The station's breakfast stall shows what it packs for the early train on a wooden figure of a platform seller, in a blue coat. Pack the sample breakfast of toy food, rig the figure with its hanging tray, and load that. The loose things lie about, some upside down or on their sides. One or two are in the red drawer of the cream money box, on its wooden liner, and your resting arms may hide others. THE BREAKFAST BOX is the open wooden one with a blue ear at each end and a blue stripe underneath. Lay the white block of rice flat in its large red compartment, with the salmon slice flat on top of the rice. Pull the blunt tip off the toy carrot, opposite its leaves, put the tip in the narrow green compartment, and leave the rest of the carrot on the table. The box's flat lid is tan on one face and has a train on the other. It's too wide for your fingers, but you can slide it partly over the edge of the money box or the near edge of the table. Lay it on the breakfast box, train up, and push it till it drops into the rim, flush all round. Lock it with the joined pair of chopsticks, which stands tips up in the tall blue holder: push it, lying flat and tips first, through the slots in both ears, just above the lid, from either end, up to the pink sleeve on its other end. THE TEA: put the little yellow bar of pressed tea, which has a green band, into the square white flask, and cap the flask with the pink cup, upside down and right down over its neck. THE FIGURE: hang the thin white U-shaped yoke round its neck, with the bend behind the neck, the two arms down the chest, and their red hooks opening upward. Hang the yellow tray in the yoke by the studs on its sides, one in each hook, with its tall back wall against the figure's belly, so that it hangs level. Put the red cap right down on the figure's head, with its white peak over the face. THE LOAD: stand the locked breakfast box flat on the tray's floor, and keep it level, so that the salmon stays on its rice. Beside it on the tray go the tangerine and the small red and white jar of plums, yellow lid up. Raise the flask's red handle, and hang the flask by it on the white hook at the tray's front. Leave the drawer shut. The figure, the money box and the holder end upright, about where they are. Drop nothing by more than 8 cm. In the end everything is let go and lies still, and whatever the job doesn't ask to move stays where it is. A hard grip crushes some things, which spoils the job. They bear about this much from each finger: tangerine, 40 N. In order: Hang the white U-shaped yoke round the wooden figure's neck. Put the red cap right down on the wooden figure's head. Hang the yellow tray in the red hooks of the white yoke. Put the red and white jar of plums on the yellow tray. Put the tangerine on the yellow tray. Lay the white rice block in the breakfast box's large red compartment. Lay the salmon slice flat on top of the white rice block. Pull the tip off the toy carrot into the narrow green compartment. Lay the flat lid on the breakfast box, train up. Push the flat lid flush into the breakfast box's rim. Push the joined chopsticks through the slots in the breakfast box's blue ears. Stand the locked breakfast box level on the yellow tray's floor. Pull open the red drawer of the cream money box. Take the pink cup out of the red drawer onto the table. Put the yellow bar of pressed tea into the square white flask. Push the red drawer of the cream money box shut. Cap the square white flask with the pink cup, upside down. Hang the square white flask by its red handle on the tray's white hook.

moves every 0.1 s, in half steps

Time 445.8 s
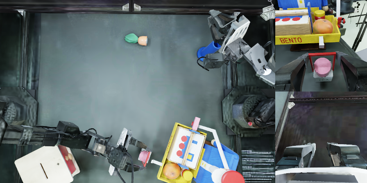C583 R558643326445526580516596480022 L517679212591526468467500406052

L511468496497500491490
L510470500497500493490
L511470498497500493490
L511470498497500491490
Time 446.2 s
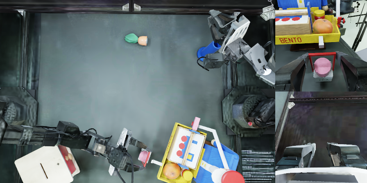C583 R558643326445526580516596480022 L517680212591526468467500406052

L512468500495498491490
L512468498495500491490
L511470498497500493490
L511468498497500491490
L510470500497500491490
L511468498497500491490
L511470498497500493490
L510470500497498493490
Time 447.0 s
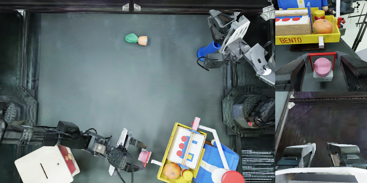C583 R558643326445526580516596480022 L517680212591526468467500406052

L510468500497500491490
L511468498497500491490
L511468498497500491490
L512468498497500491490
L511468498497500491490
L511468498497500491490
L511468498497500491490
L511468498497500491490
L511468498497500491490
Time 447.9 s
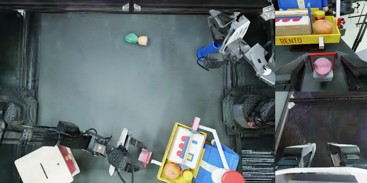C583 R558643326445526580516596480022 L518679212591525468467500406052

L511470498497500493490
L506478499497500493490
L504486501
L502490500
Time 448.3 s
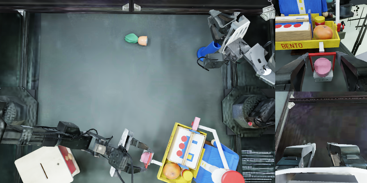C583 R558643326445526580516596480022 L519676212592523468467500406052

L502494502
L502494502
L502494502
L502494502
L502494502
L502494502
L502494502
L502494502
L502496502
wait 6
L506496501
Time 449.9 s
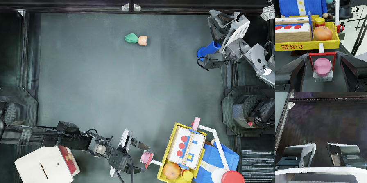C583 R558643326445526580516596480022 L519675212592522467467500406052

L509492497
L508496499
L510500500501500504490
L512502500503500507490
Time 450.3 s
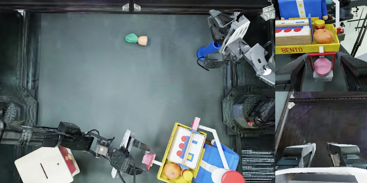C583 R558643326445526580516596480022 L520674211592523467466499406052

L514502500501498506490
L514502498
L516502499
L515506496
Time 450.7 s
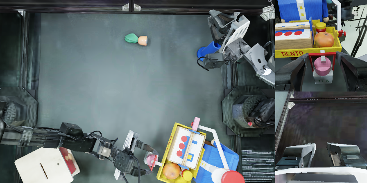C583 R558643326445526580516596480022 L523673211592524468467499406052

L515512496501500504490
L515516494
L513516496
L511516494
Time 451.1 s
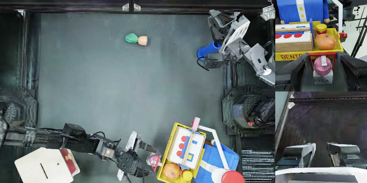C583 R558643326445526580516596480022 L525673211592524468467499406052

L509518495
L505518497
L502518498
L502518500
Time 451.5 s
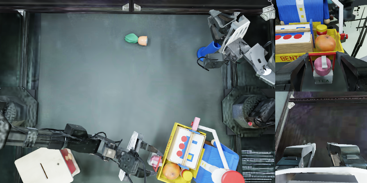C583 R558643326445526580516596480022 L526673210592524468467499406052

L500520500
L500518500
L498518498
L498518498
L500518500
L500518500
L500518500
L498518498
L500518500
L500518500
L500518500
L498518498
L498516498
L500514500
L500514500
L500514500
L500512500
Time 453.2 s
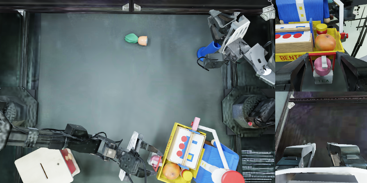C583 R558643326445526580516596480022 L526674210592525468467499406052

L500514500
L500510500
L500504500
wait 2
L498508500
L496514499502500502490
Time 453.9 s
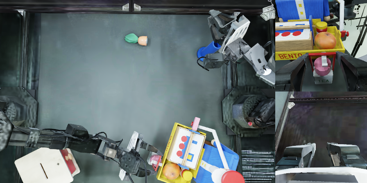C583 R558643326445526580516596480022 L526675210591525468467499406052

L496516499
L494518499
L494520499
L492522499
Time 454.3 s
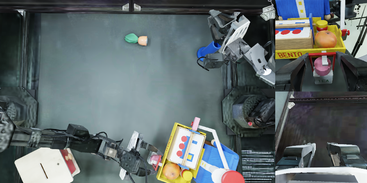C583 R558643326445526580516596480022 L526676210591525468468499405052

L490526498
L490526498
L490524498
L490524496
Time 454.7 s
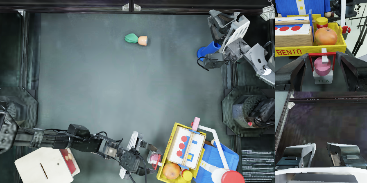C583 R558643326445526580516596480022 L526678210592525468468499405052

L490522496
L490518496
L490518496
L490514496
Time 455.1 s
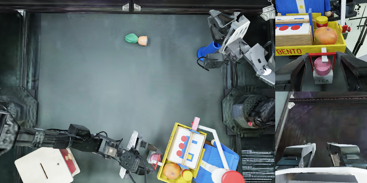C583 R558643326445526580516596480022 L526679210592525469468499405052

L490516496
L488518496
L490516496
L488516496
L490514496
L490514498
L490514496
L490514498
L490514498
L490514498
L490514498
L490514498
L500500500500500500490
hold
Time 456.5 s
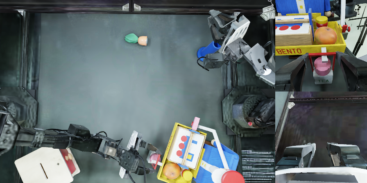C583 R558643326445526580516596480022 L526679210592524469468499405052

hold
hold
L500500500500500500505
hold
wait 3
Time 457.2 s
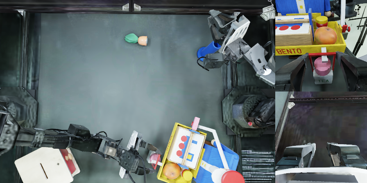C583 R558643326445526580516596480022 L526679210592524469468499405052

L500502500500500500514
L500502500500500500508
hold
hold
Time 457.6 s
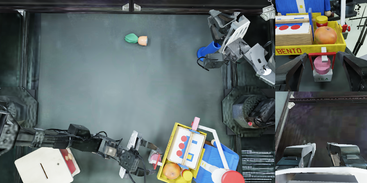C583 R558643326445526580516596480022 L526679210592525469468499405060

hold
hold
L500498500500500500505
L500498500500500500505
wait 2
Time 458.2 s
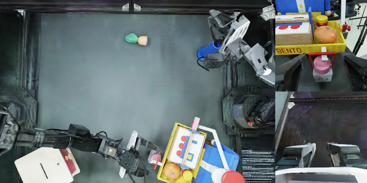C583 R558643326445526580516596480022 L526680211592525469468499405064

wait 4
L493496503
L485494506
L468488511
L455476515
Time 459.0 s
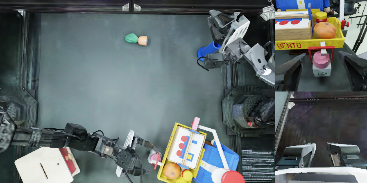C583 R558643326445526580516596480022 L522680211591526468468499405064

L446460521
L441446525
L439430524
L443426527
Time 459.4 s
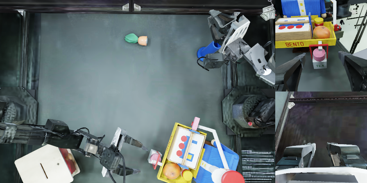C583 R558643326445526580516596480022 L511670214591525467466500406064

L457442525
L470458523
L485480518
L496494513
